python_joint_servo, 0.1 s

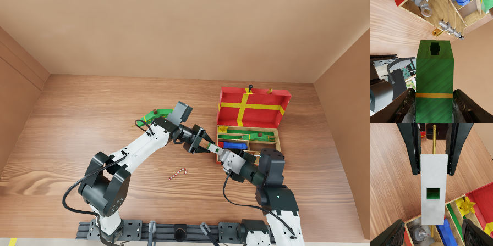R joints 1 50 37 -31 -30 -60, 258 -168 184, 62 52 -59, 78 -45 43, 52. L joints -33 111 82 -30 57 -95, 301 -106 171, -20 -84 -50, 79 -44 42, 27. Camera 54 -19 862, 45 2 -89, 3 -100 -1
right.servo_j([0.017, 0.867, 0.639, -0.547, -0.527, -1.048])
right.gripper.move(0.052)
left.servo_j([-0.575, 1.943, 1.425, -0.527, 0.986, -1.666])
left.gripper.move(0.027)

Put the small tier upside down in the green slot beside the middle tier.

right.servo_j([0.099, 0.940, 0.610, -0.410, -0.469, -0.985])
right.gripper.move(0.053)
left.gripper.move(0.000)
